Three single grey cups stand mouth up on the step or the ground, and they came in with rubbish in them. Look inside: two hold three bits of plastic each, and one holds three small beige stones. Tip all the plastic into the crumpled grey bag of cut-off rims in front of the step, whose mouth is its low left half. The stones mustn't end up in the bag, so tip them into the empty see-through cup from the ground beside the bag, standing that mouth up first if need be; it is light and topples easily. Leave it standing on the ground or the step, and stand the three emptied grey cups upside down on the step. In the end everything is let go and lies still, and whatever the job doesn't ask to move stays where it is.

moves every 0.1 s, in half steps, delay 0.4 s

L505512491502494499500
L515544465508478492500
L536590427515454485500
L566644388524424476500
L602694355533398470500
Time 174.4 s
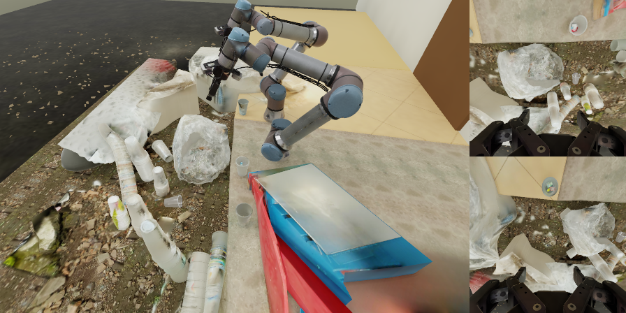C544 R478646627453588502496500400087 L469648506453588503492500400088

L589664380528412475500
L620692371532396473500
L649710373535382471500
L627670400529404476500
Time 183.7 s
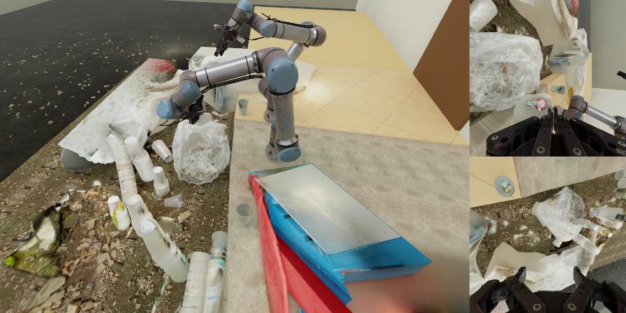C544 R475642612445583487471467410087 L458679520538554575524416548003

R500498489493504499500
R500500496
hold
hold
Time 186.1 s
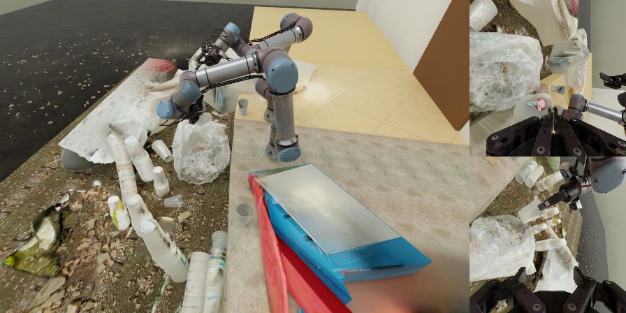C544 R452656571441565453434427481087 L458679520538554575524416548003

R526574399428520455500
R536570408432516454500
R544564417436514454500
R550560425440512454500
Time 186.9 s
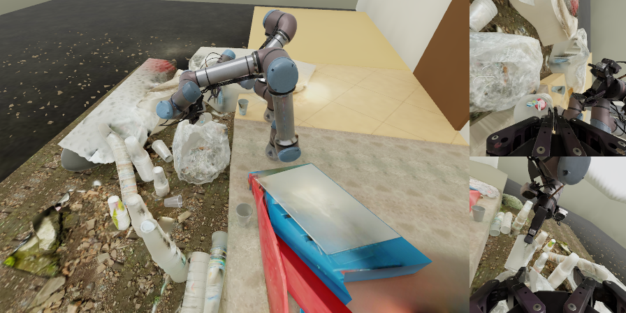C544 R453674544448547429415459534087 L458679520538554575524416548003

R545528469467502471500
R538522477476502476500
R528516483483500481500
R519510489491500489500
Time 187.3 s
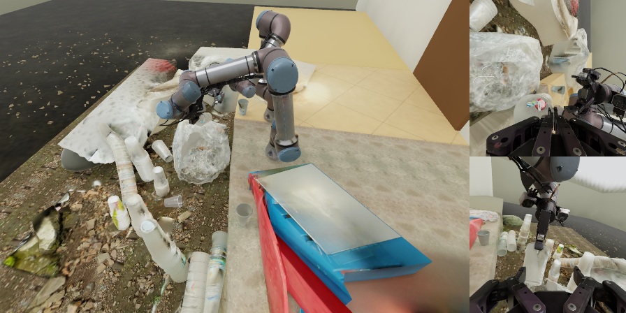C544 R459680537453539421412483543087 L458679520538554575524416548003

R512506493495500493500
R507504497
R504502498
hold
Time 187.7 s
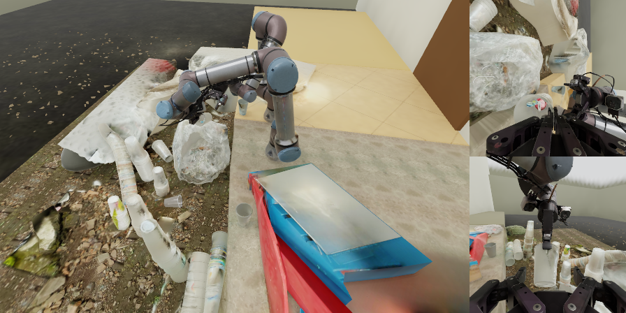C544 R464682534457535417411497545087 L458679520538554575524416548003

hold
hold
R489516474
R468544433
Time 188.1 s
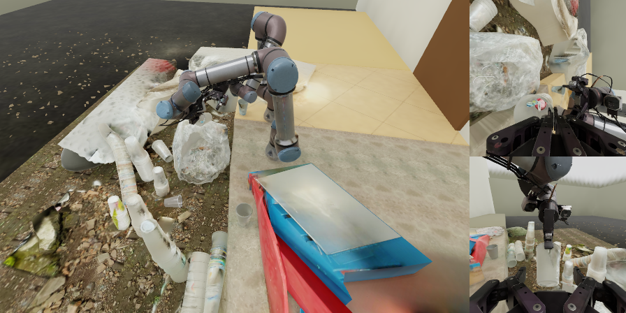C544 R465683534457535416411499545087 L458679520538554575524416548003

R459560411
R465552419
R474538441
R487522464
R492510482
R496504491
R498500495
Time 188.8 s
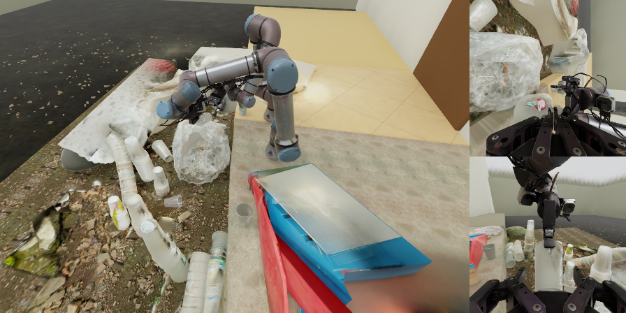C544 R461689526457535416411500545087 L458679520538554575524416548003

hold
hold
R499500498498500501460
R499500498498500501460
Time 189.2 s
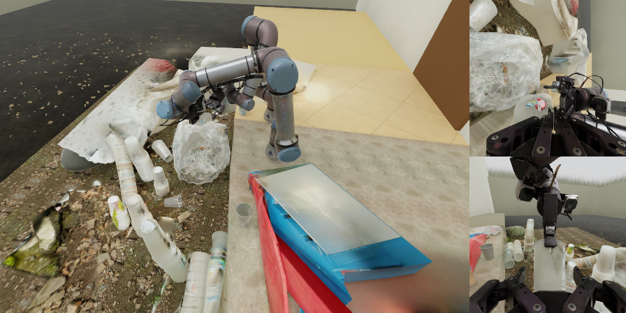C544 R460691523457535416411500545087 L458679520538554575524416548003

R499500498498500501460
hold
R499500498500500500460
R499498498500500500460
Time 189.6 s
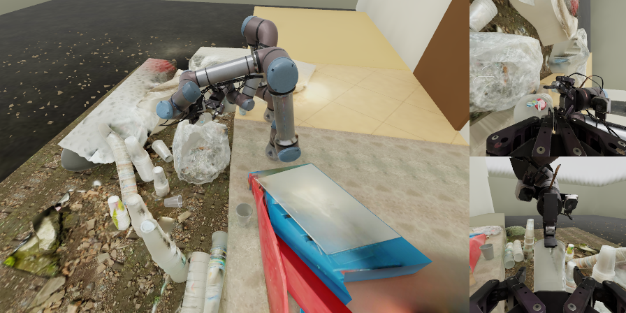C544 R460691523457535416411500545087 L458679520538554575524416548003

R499498498500500500460
R499498498500500500460
R500498500500500500460 L500500500500500500522
L500500500500500500522
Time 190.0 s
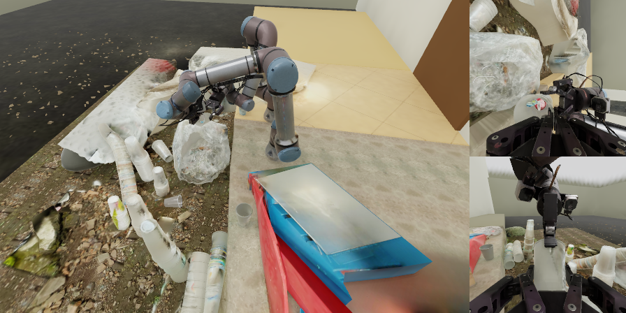C544 R460691523457534416411500545060 L458679520538554575524416548003

L500500500500500500522
L500500500500500500522
L489478481500500500509
L479458461
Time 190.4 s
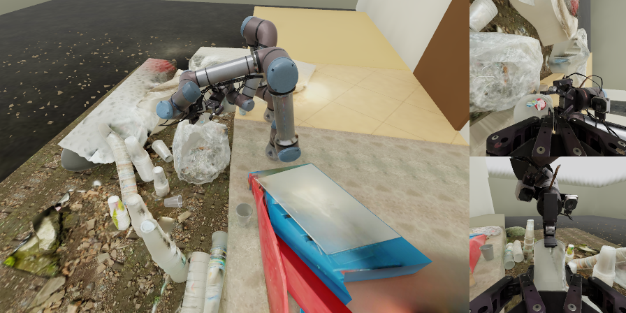C544 R460691523457534416411500545060 L458679520538554575524416548003

L476412456500500500540
L476376456500500500540
L480344461500500500540
L483326466500500500540
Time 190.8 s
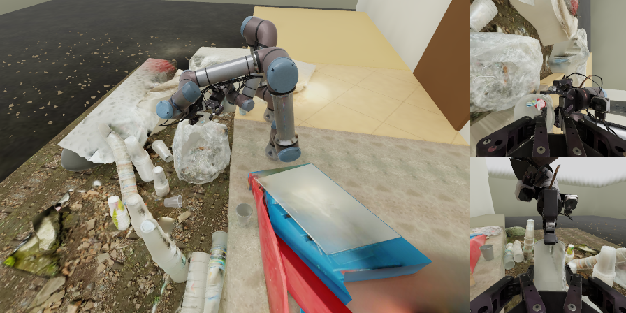C544 R460691523457534416411500545060 L458679520538554575524416548025

L489362474500500500540
L493404484500500500535
L496446491500500500524
L498474496500500500524
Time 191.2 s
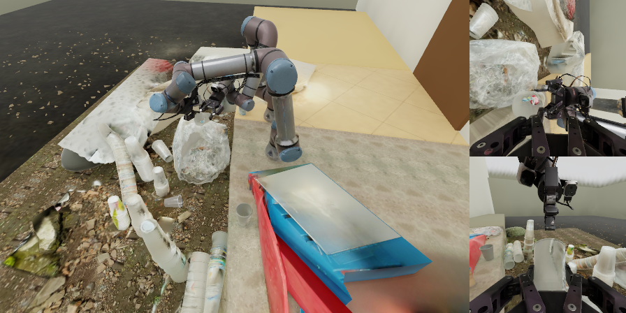C544 R460690523457534416411500545060 L455665515538554575524416548046

L499488498500500500512
L499496498
hold
hold
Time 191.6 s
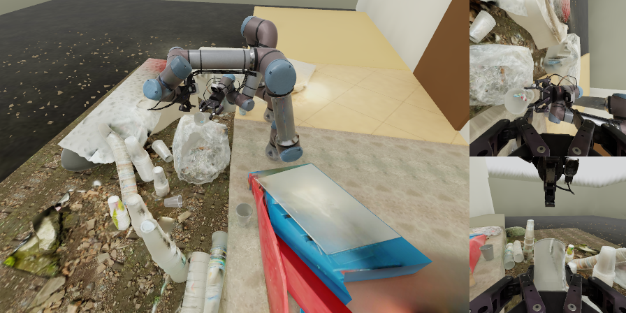C544 R460690523457534416411500545060 L454652512538554575524416548081

L500504500
L500504500
L498504501
L500504500
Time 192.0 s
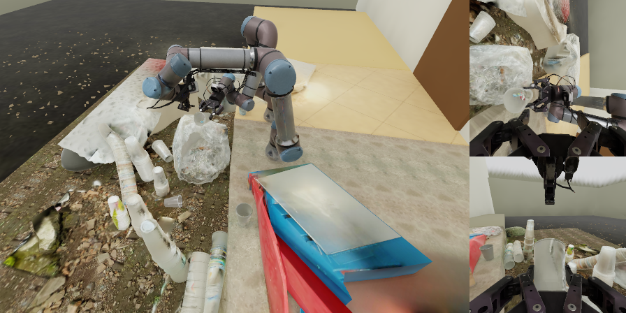C544 R460691523457534416411500545060 L454650512538554575524416548088

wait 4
L500504496
L502510484495498504500
L502522464491496510500
L503534437486492517500
L508546409478488525500
L510558384472484530500
L514568358465480535500
L518574337458474538500
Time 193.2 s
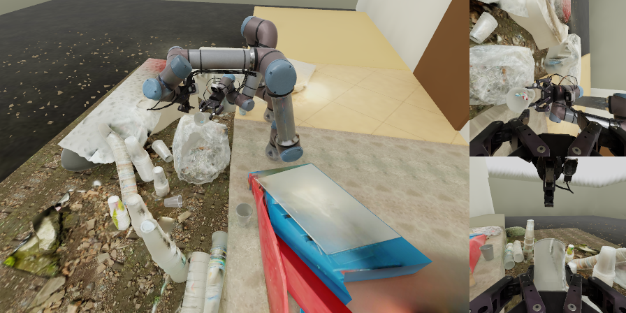C544 R460691523457534416411500545060 L454652510537556574525417550088

L524578317453470542500
L530578301447464543500
L538574289443460545500
L547566280441456544500
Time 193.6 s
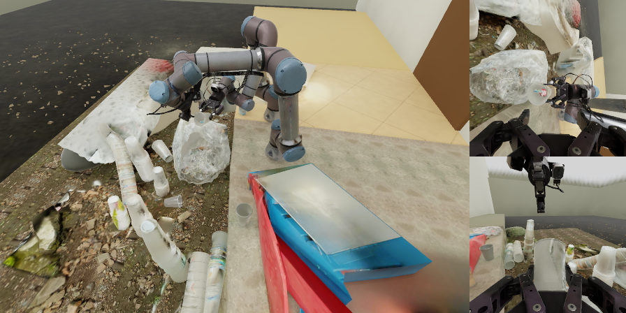C544 R460691523457534416411500545060 L455659497525567570531426560088

L558556275438452543500
L568544278438448543500
L579532284437446541500
L589520295440446537500
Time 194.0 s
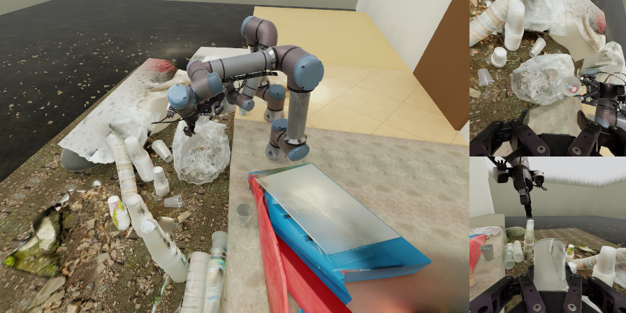C544 R460691523457534416411500545060 L458669474503583556533447578088

L595510309443446534500
L600500329446448532500
L596494351453452527500
L589490375458458525500
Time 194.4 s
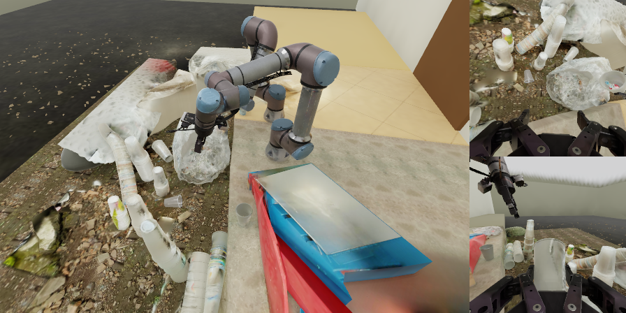C544 R460691523457534416411500545060 L466675448478593531522474594088

L575488403467466519500
L557488431476476515500
L538492457484484509500
L523494477492490506500
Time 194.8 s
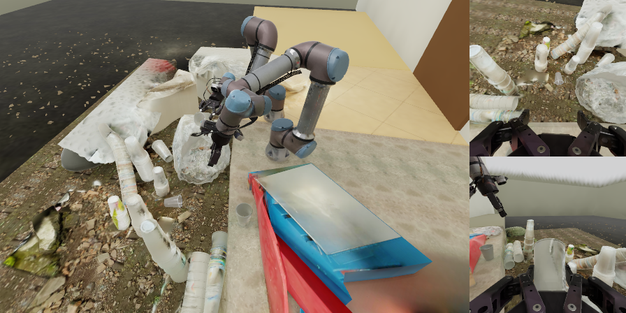C544 R460691523457534416411500545060 L477676426462592503503498600088

L512496488495496502500
L507496495
L504496498
hold
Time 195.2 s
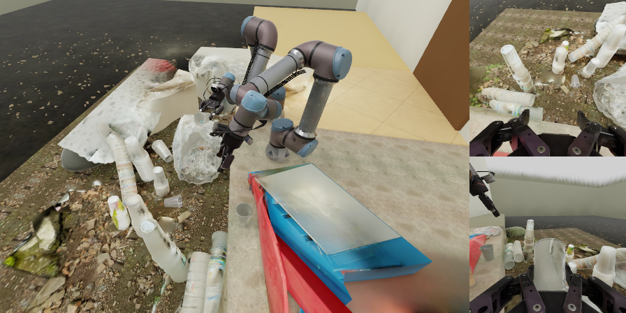C544 R460691523457534416411500545060 L484675417457589488492509599088

hold
hold
hold
hold
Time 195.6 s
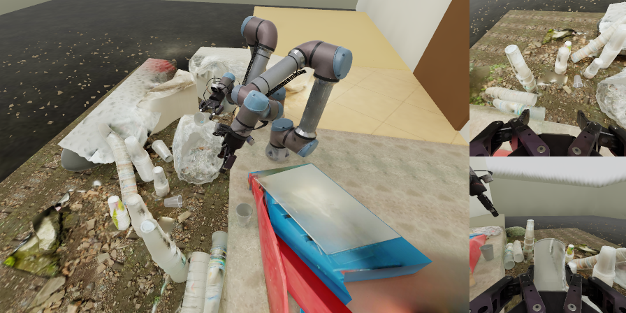C544 R460691523457534416411500545060 L485675416456589486490511599088

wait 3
R498512495502502495490
R494546485510510483490
R490594472520522465490
R488646464531536451490
R495688463544550441490
R505712472553560442490
R516714486561564449490
R525696502563562464490
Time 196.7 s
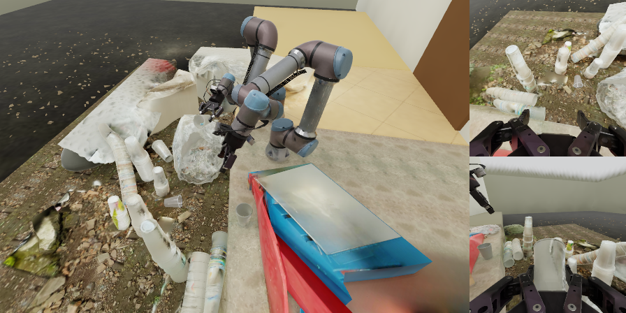C544 R459695521457540419413504549060 L486675416456589486490511599088

R527662512558554477490
R522616516545540489490
R516572512531526495490
R510540509519516498490
